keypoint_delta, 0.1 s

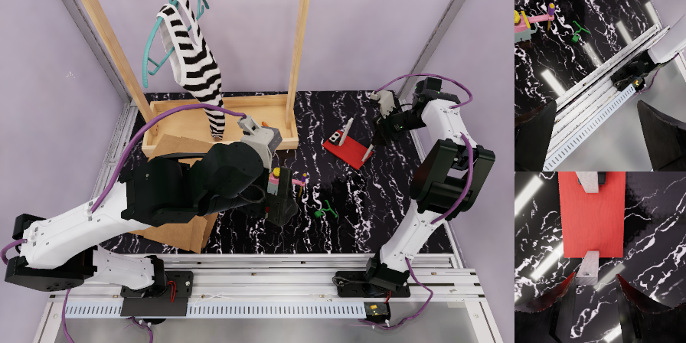R 384 726 547, -42 82 39, 69 0 73, 41. L 30 506 231, 67 60 44, 73 -41 -55, 88. Camera 853, -1 86 51, 100 2 0

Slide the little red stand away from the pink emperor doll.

R496503501505501502500502494 L500500500
